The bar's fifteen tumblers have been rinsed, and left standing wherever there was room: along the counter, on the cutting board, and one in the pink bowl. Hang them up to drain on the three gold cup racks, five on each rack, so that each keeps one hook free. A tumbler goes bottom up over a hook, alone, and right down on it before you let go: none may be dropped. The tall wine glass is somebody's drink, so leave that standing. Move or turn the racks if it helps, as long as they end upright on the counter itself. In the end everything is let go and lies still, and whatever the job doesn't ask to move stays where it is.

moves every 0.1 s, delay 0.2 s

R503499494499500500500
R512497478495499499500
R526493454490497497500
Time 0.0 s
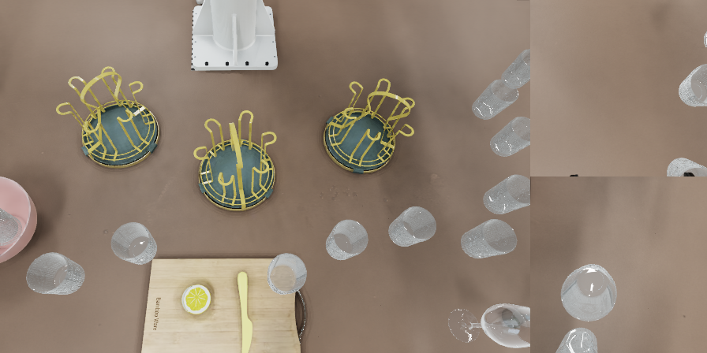C565 R292655348487599507403489478088 L707641348504598480402507517087

R545488426484495495500
R566480401479493492500
R557483416482494493500
R574475404479493491500
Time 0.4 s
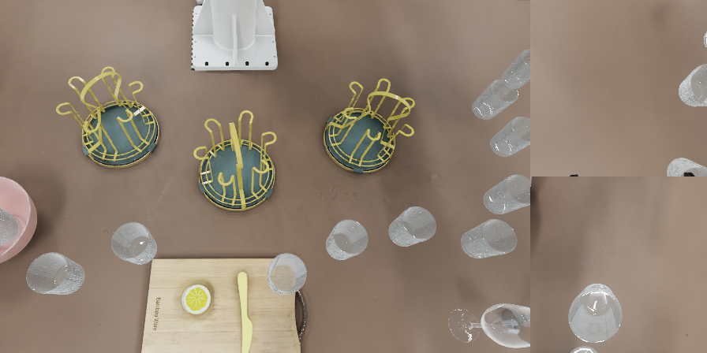C565 R301652332490599495404489476088 L707641348504598480402507517087

R592466396477491488500
R577471416481493490500
R596462409478491486500
R573470435484493489500
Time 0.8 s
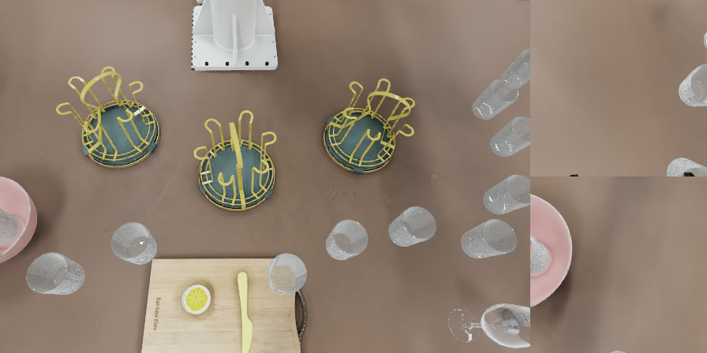C565 R320646309500597477404493471088 L707641348504598480402507517087

R592460428482491486500
R609451426481490483500
R591459441484492486500
R603452442484490483500
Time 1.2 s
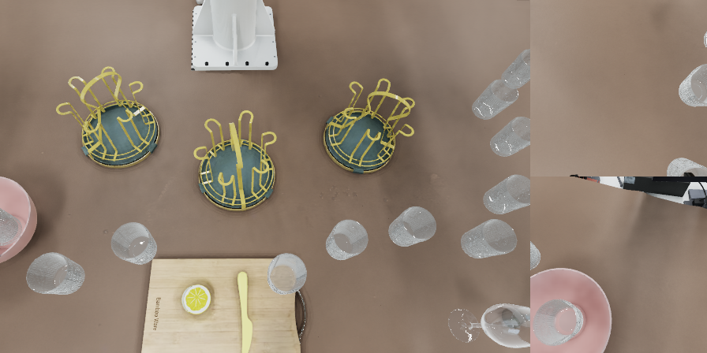C565 R338638294510593464406498466088 L707641348504598480402507517087

R605449449484490482500
R607447454485489482500
R598450463487489483500
R577460474490491487500
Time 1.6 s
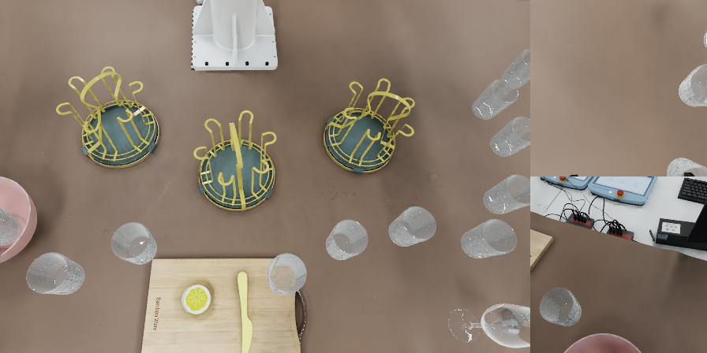C565 R366625279529583453410507457088 L707641348504598480402507517087

R552473484494494491500
R531484491497497495500
R516492496498498497500
R508496498
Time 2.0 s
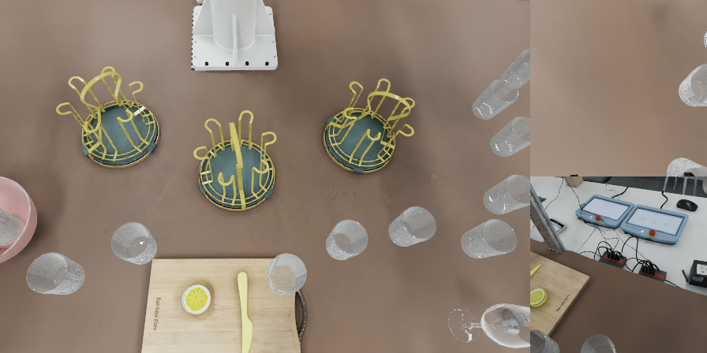C565 R380617274538577449413512452088 L707641348504598480402507517087

R504498499
R502499500
hold
hold
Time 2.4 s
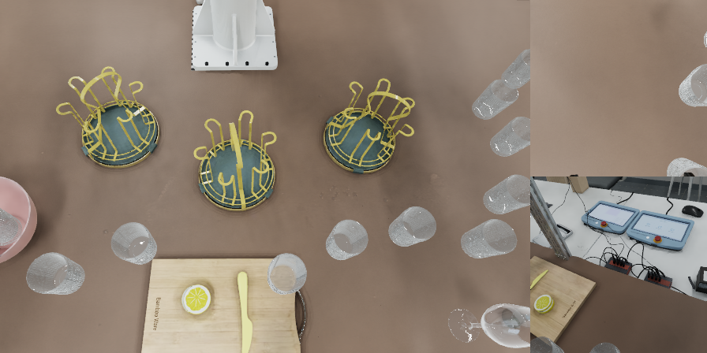C565 R382616274540576449414512451088 L707641348504598480402507517087

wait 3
R503499499
R513496497499499498500
R528491493497497495500
R547484490495494491500
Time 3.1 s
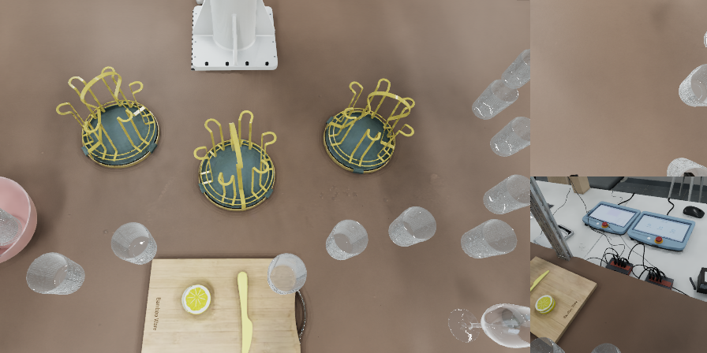C565 R383616274540576449414512451088 L707641348504598480402507517087

R567477489493492487500
R586469490492489483500
R602462493492487480500
R615456499492484477500
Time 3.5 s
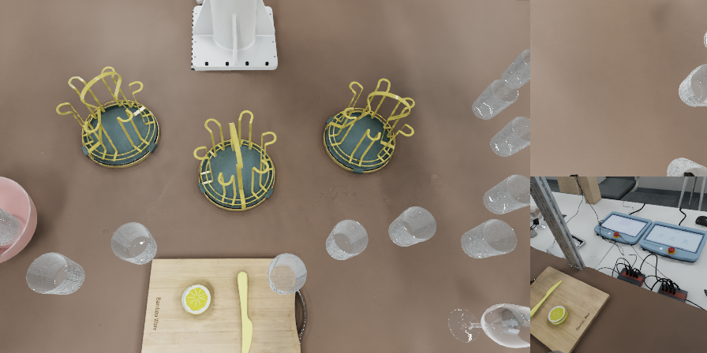C565 R398611271551569448419518445088 L707641348504598480402507517087

R624451508492481474500
R597461509494485479500
R599458517495483477500
R602455526496481476500
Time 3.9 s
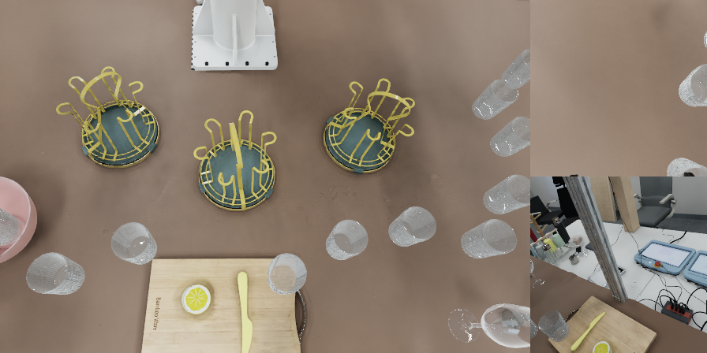C565 R425601272570554453432529433088 L707641348504598480402507517087

R609450536497478473500
R613445547498475471500
R586457540499481478500
R581457546500480478500
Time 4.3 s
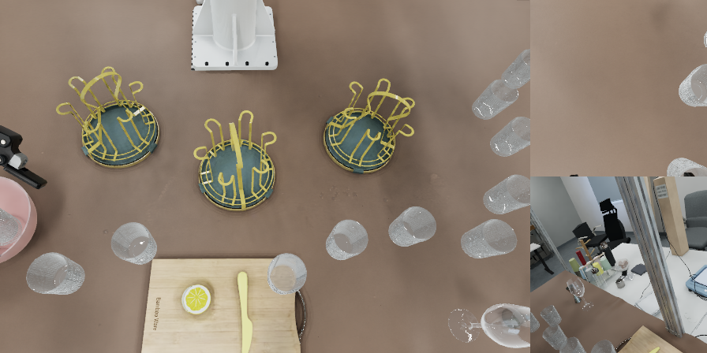C565 R450589280587536465452540422088 L707641348504598480402507517087

R576458550501479478500
R574457555502477478500
R570458559503476478500
R561461558503476480500
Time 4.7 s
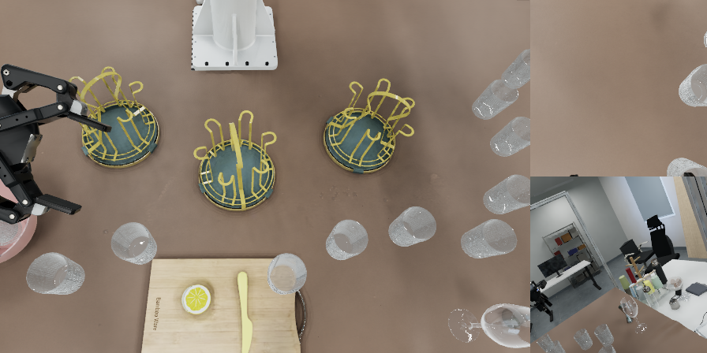C565 R469579292596519481474547416088 L707641348504598480402507517087

R550467553503479483500
R539473544503482486500
R527481532502487490500
R517487521501492494500
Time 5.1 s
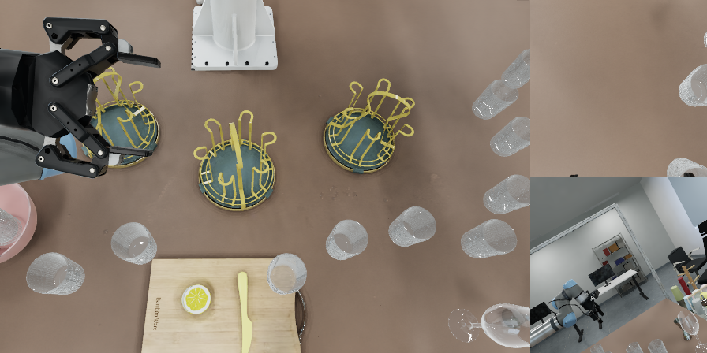C565 R482571304600504499497552414088 L707641348504598480402507517087

R509493512501495496500
R505496506500498498500
R502498503
R501499501
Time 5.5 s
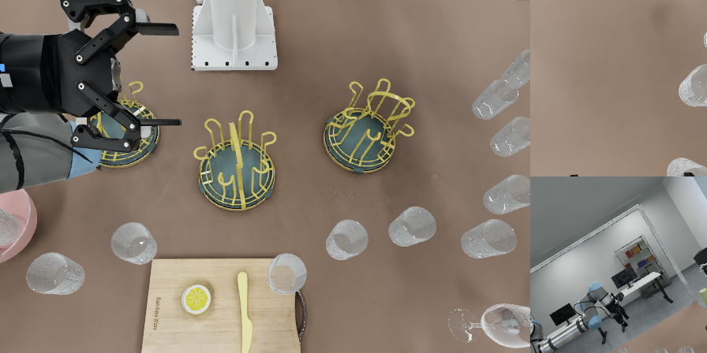C565 R485569308600500505504552415088 L707641348504598480402507517087

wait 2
L492508504501500500500
L472528517505501499500
L446553535509501499500
L423573557513502498500
L434562550511502498500
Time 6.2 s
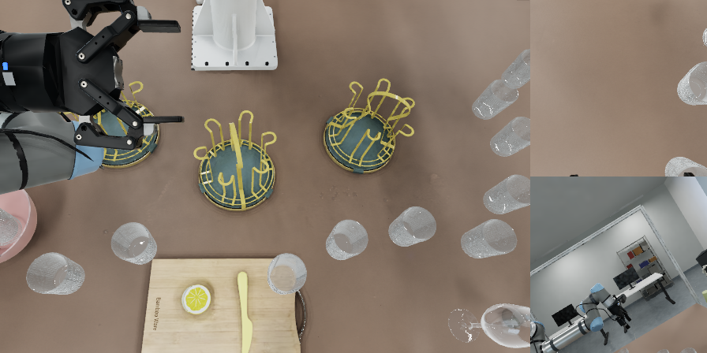C565 R486568309600500505504552415088 L701648351504599484402507517087

L428564563512502498500
L432557565511502498500
L441547560510502498500
L458532545507501498500
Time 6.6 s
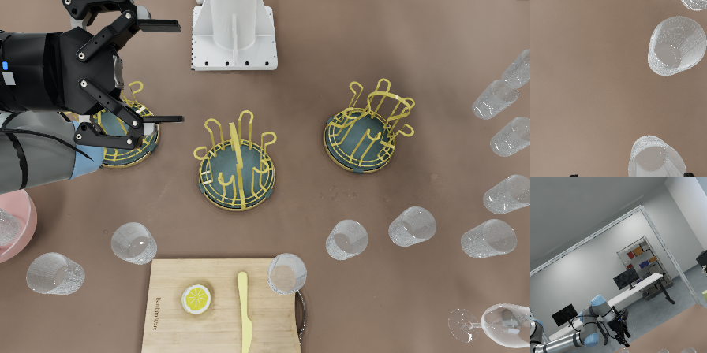C565 R486568309600500505504552415088 L686662363505600493402506519087

L474519528504501499500
L486509515
L493504507
L497502503
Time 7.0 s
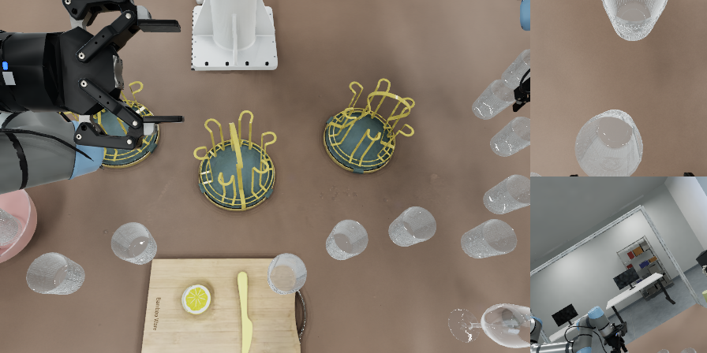C565 R486568309600500505504552415088 L676670374506600498402507521087

L498500501
L499500501
hold
hold
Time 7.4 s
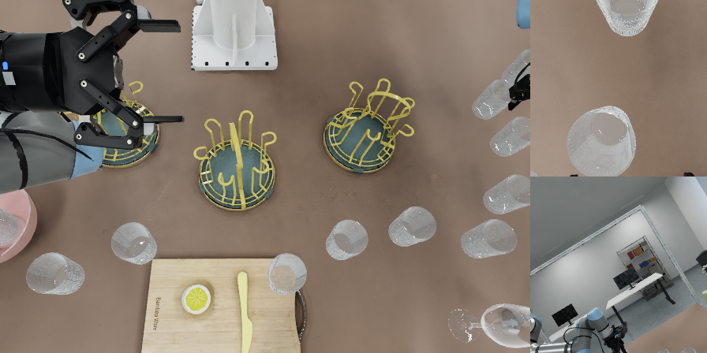C565 R486568309600500505504552415088 L675670374506600498402506521087

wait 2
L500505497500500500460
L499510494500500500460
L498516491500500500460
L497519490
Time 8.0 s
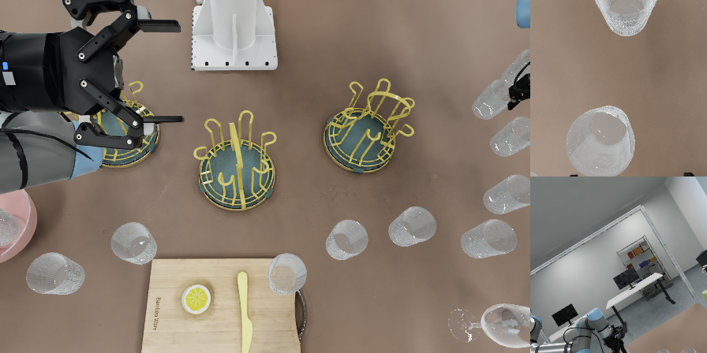C565 R486568309600500505504552415088 L675671374506600498402506521080

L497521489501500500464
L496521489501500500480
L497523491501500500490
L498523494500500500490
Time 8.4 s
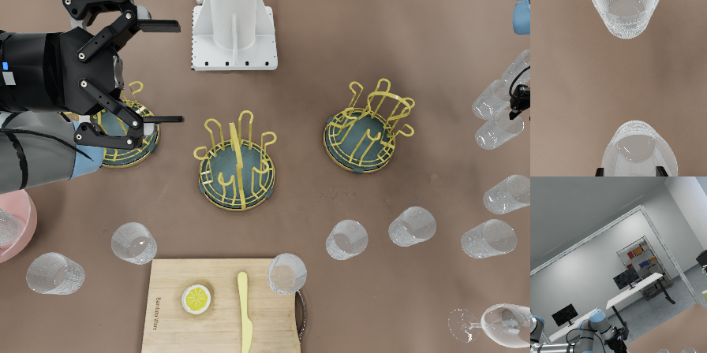C565 R486568309600500505504552415088 L674675372506600498402506521048

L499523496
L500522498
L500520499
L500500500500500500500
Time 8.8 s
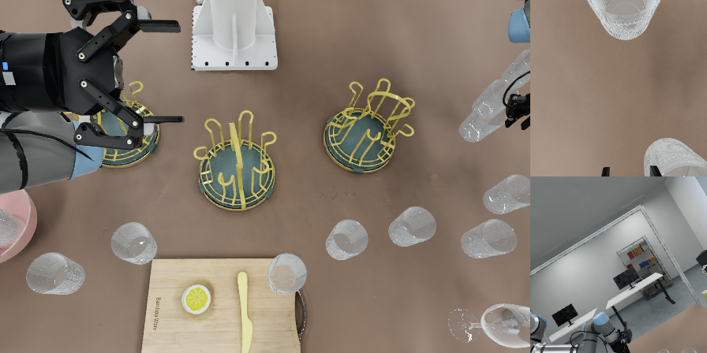C565 R486568309600500505504552415088 L673679369506600498402506521037

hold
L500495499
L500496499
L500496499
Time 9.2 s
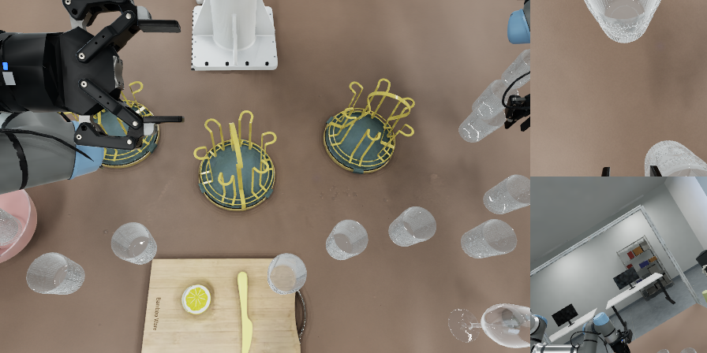C565 R486568309600500505504552415088 L673679370506600498403506521037

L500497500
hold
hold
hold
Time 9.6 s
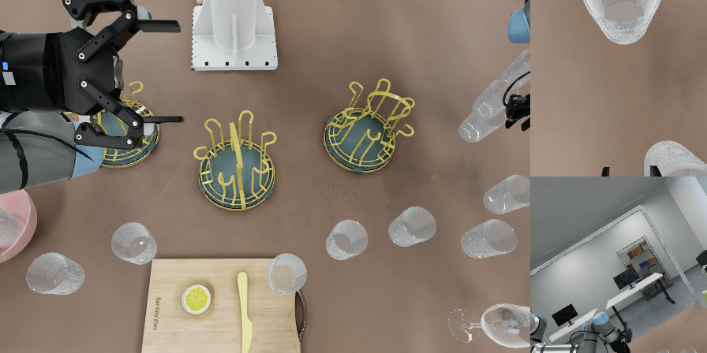C565 R486568309600500505504552415088 L673678369506600498403506521037

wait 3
L499495501
L497489502
L496485503
L491485507
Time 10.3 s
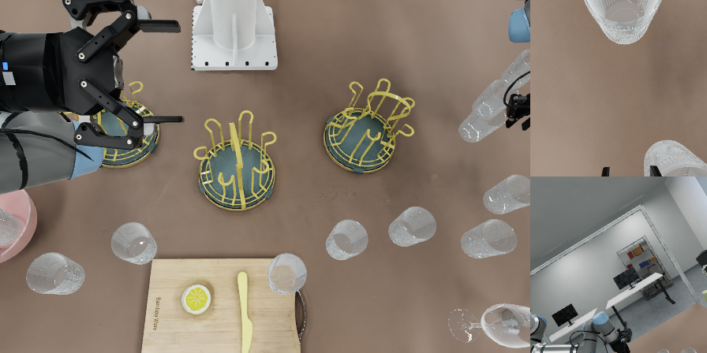C565 R486568309600500505504552415088 L673677370506600498402506521037

L488488509
L484491512
L482493514
L481495514
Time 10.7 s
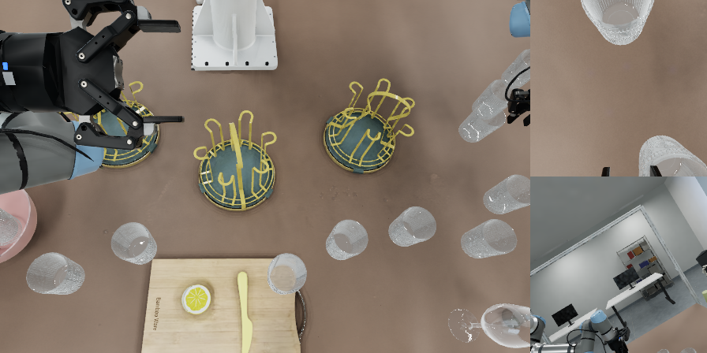C565 R486568309600500505504552415088 L671674371506600498402506521037

L481495515
L481495515
L482496514
L482496513
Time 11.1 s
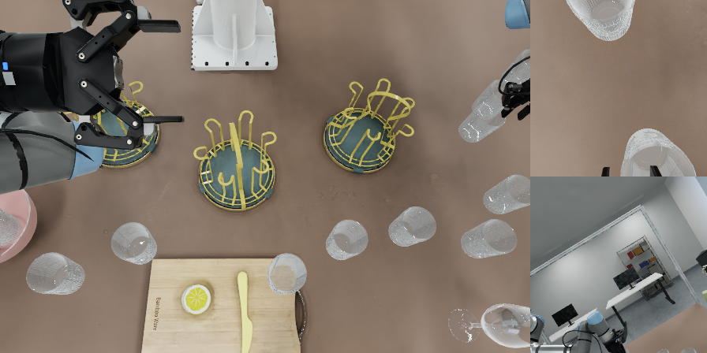C565 R486568309600500505504552415088 L666672375506600498402506521037

L483496512
L485497511
L486497510
L487497509
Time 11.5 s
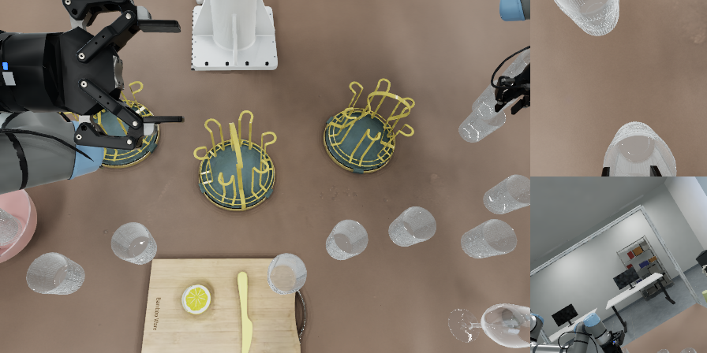C565 R486568309600500505504552415088 L663671378506600498402506521037

L488497508
L489498507
L490498506
L491498506
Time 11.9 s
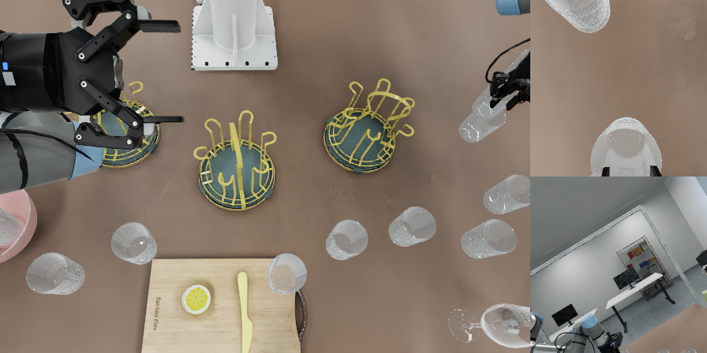C565 R486568309600500505504552415088 L659671380506600498402506521037

L492499505
L493499505
L494499504
L494499504501500500500
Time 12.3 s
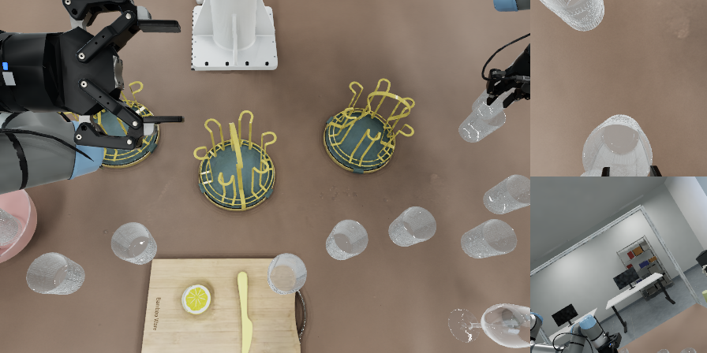C565 R486568309600500505504552415088 L658670381506600498402506521037

L495499504
L495499504
L496500504
L496500503
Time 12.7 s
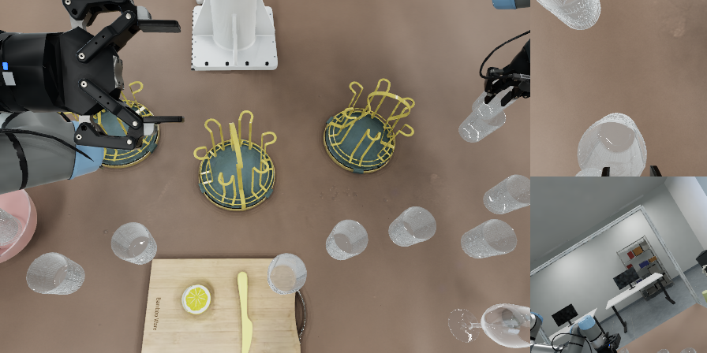C565 R486568309600500505504552415088 L657670382506600498402506521037

L496500503
L496500503
L496500503
L496499503
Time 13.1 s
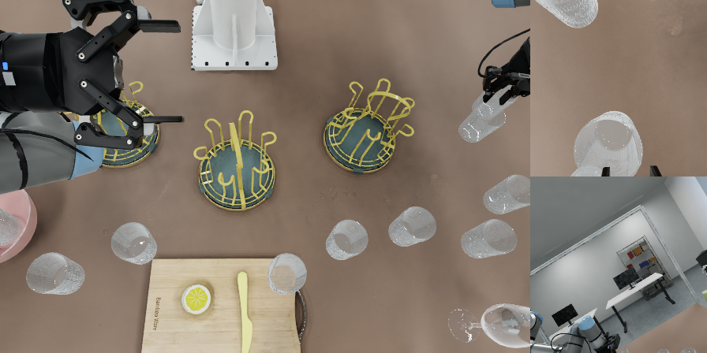C565 R486568309600500505504552415088 L656670383506600499402506521037

L496499503
L496499503
L496500503
L497500502
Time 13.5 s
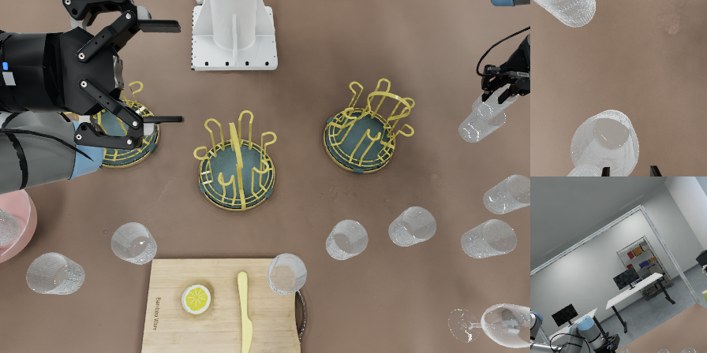C565 R486568309600500505504552415088 L655669383506600499402506521037

L498500502
hold
hold
hold
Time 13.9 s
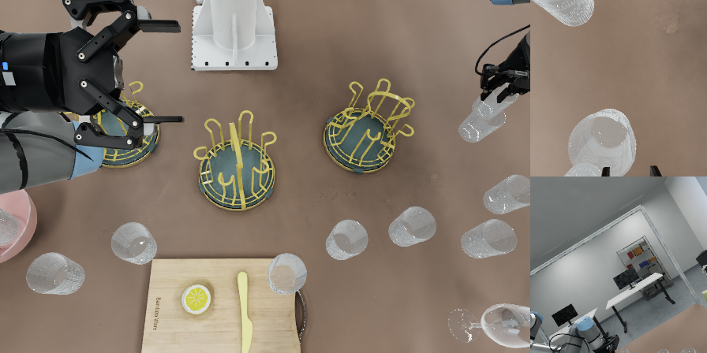C565 R486568309600500505504552415088 L654669384506600499402506521037

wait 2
L499506497
L498511495
L497516492
L497520491
L497522490
L498519491
L498520494
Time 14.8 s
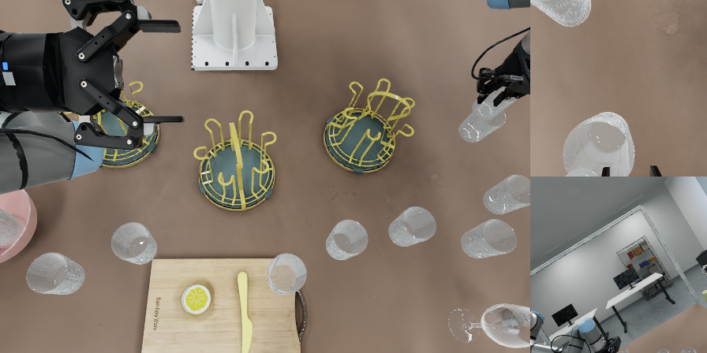C565 R486568309600500505504552415088 L653673382506600499402506521037

L499521496
L499522498
L500524498
L500521499
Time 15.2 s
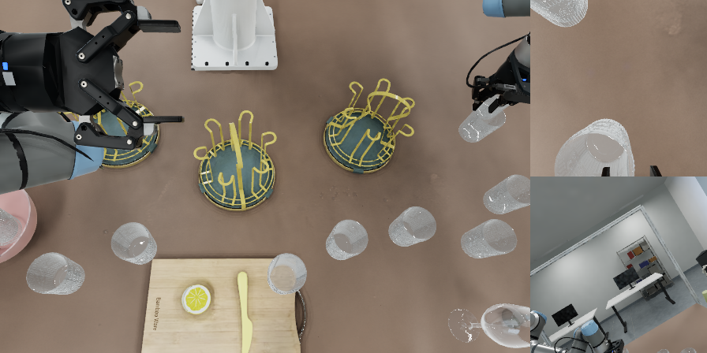C565 R486568309600500505504552415088 L653679381506600499402506521037

L500518499
L500516499
L500513499500500500463
L500511499500500500463
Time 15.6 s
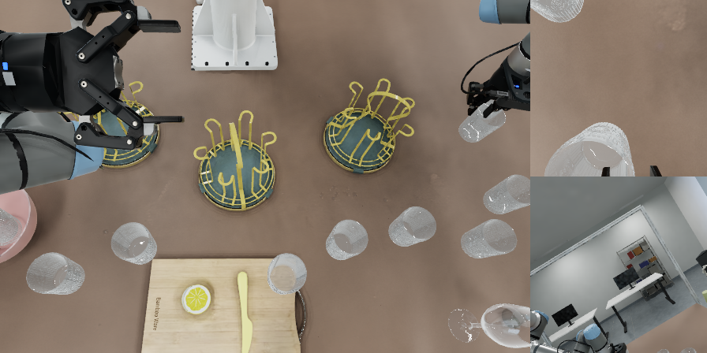C565 R486568309600500505504552415088 L653683381506600499402506521037

L501507499500500500463
L501504499
L501501499500500500478
L500499500500500500493
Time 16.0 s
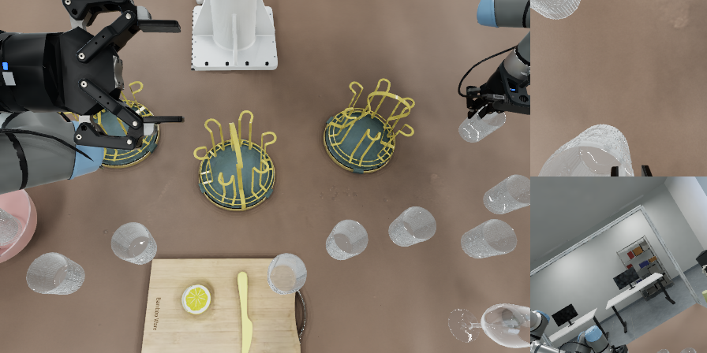C565 R486568309600500505504552415088 L653685381506600498402506521007

L500493500500500500493
L500487500500500500493
L500482500
L501478500
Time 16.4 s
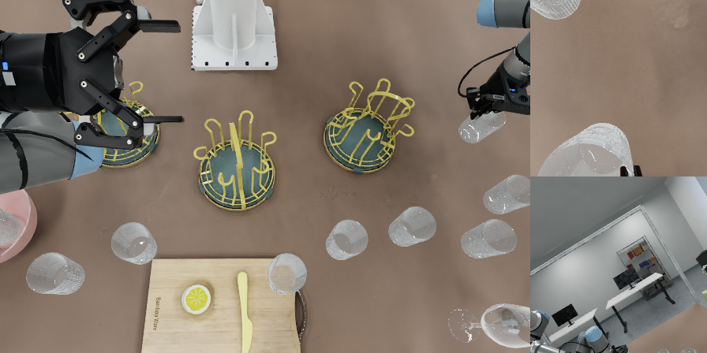C565 R486568309600500505504552415088 L653684381506600498402506521007

L501476500
L501476499
L501476499
L501476499
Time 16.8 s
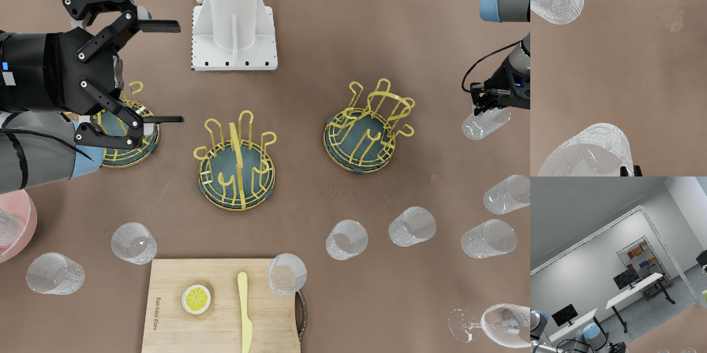C565 R486568309600500505504552415088 L653679381506600498402506521007

L501475500
L501475500
L501475500
L501476500
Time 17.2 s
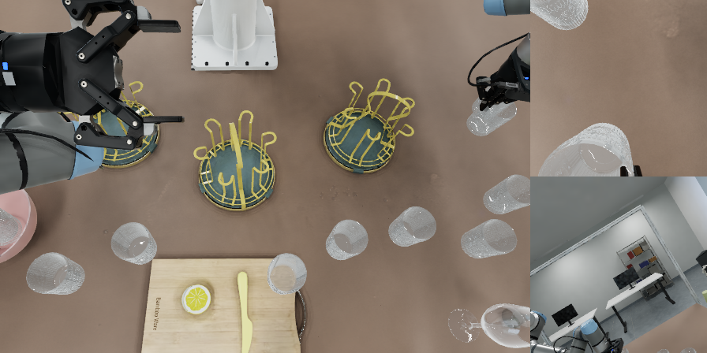C565 R486568309600500505504552415088 L653673381506600498402506521007

L501482500
L501488500
L501493500
L501496500
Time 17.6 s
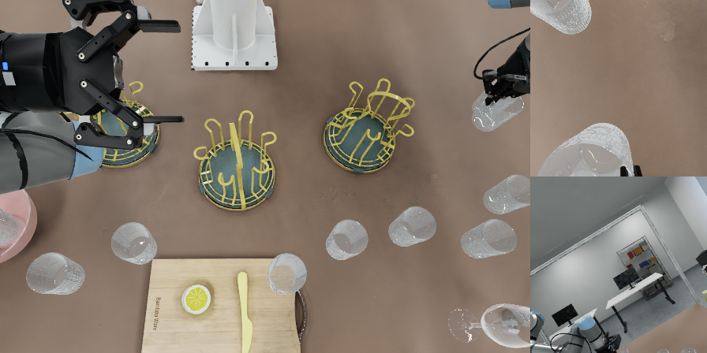C565 R486568309600500505504552415088 L653668381506600498402506521007

L501498500
hold
hold
hold
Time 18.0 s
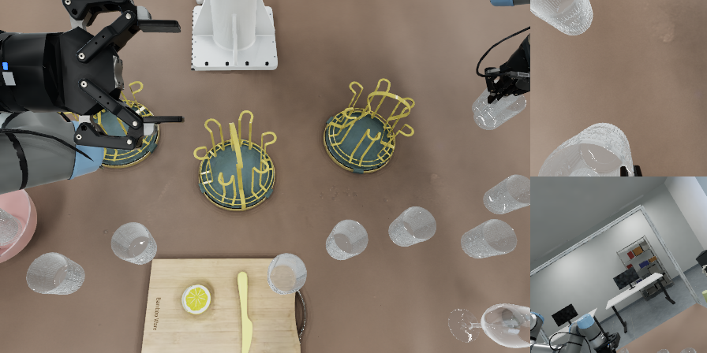C565 R486568309600500505504552415088 L653667381506600498402506521007

hold
L497501496
L489502487497502502493
L477502472494504505493
L461501455490507508493
L443499438486510512493
L425494422482513516493
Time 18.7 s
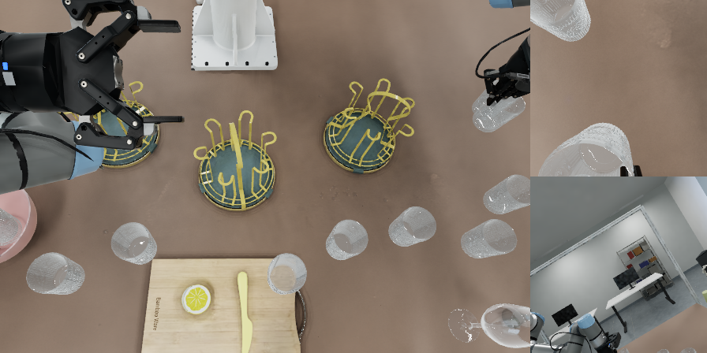C565 R486568309600500505504552415088 L650667377504600495403505523007

L407488409479516520493
L423488427483513516493
L411480422481515519493
L397470418479517521493
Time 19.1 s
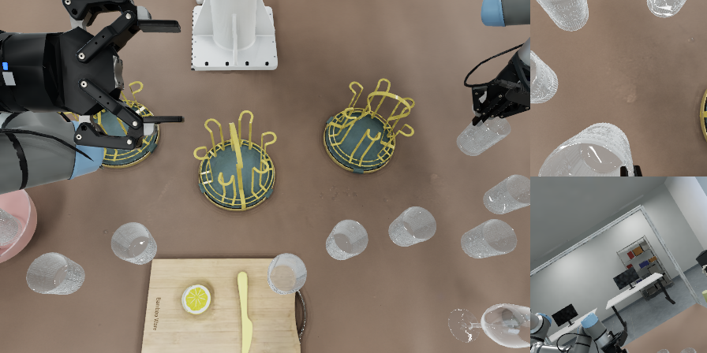C565 R486568309600500505504552415088 L632666358489598481406496533007

L416473435483514517493
L399462429480517521493
L385449428477520524493
L406456443481516520493
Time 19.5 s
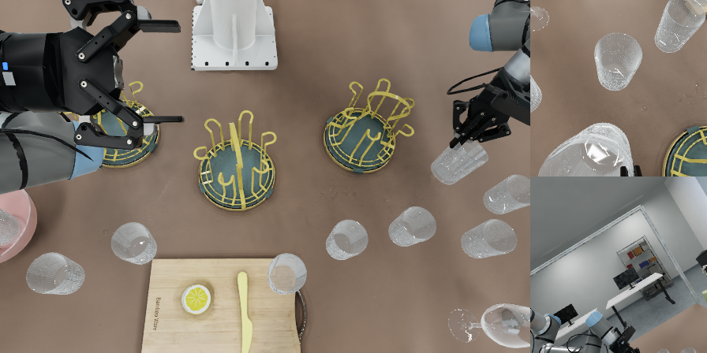C565 R486568309600500505504552415088 L611660340472590468412488546007

L391442441479519523493
L381429445477521525493
L403440458482517521493
L392426460479520524493
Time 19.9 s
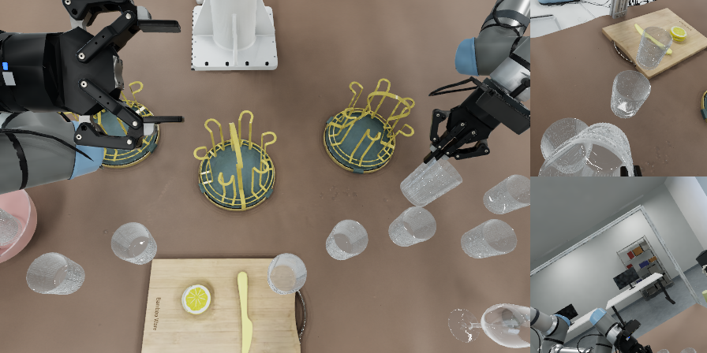C565 R486568309600500505504552415088 L585648324450577459423482561007

L386415467478522526493
L409430476482518521493
L402418481480520523493
L401411489480522524493
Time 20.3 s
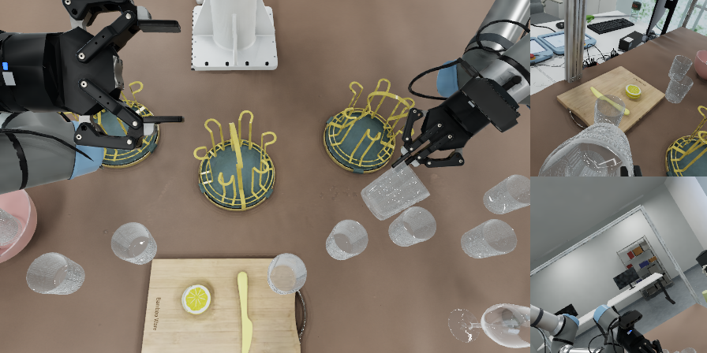C565 R486568309600500505504552415088 L559630314430557458439481576007

L422428493484518519493
L419420499483520521493
L421416506482521522493
L421410511481522523493
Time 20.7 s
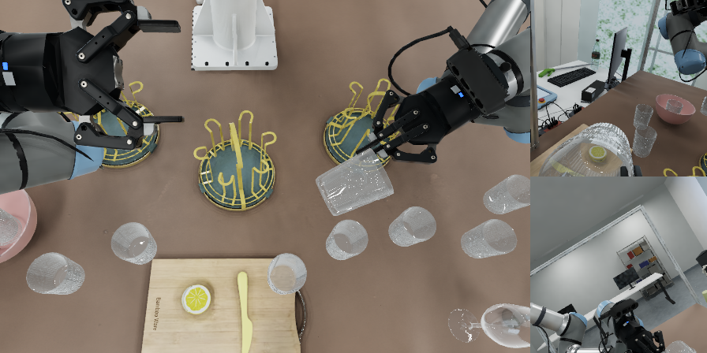C565 R486568309600500505504552415088 L536609311413535464457484589007

L424409516481522523493
L433415519483521521493
L444426520485519519493
L457440519488515515493
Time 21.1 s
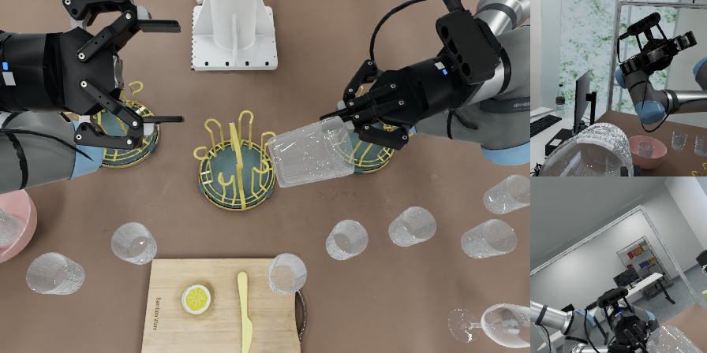C565 R486568309600500505504552415088 L520590313404515475474492596007

L469457515491511511493
L481472510494507507493
L488484506497504504493
L493492504499503502493
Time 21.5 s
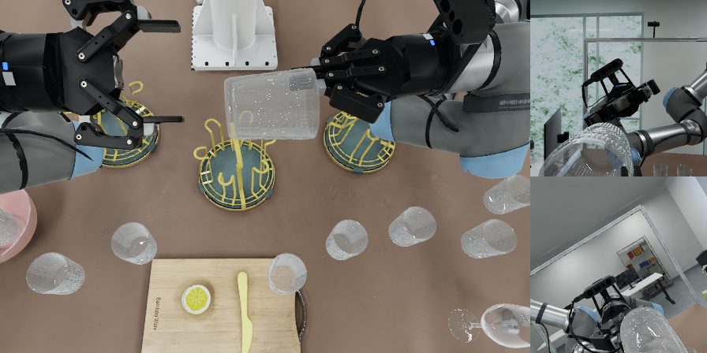C565 R486568309600500505504552415088 L510576317401502487487499599007

L496496502
L497498501
L498499501
hold
